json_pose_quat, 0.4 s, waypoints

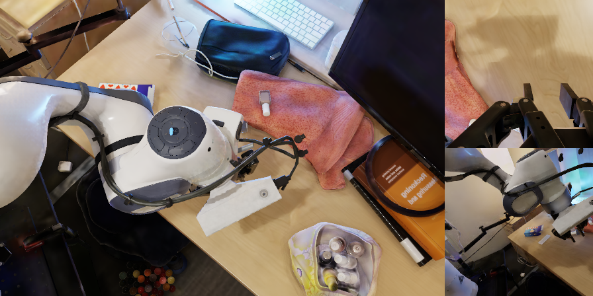R 573 -47 155, 27 4 -96, -96 6 -27, 36. Camera 423 -293 923, 20 38 -90, 89 -46 0
{"arm": {"position": [0.573, -0.047, 0.155], "rotation": [0.115, -0.679, 0.721, -0.078], "gripper": 0.036}}

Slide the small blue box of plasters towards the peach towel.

{"arm": {"position": [0.504, 0.099, 0.140], "rotation": [0.140, -0.806, 0.574, -0.031], "gripper": 0.037}}
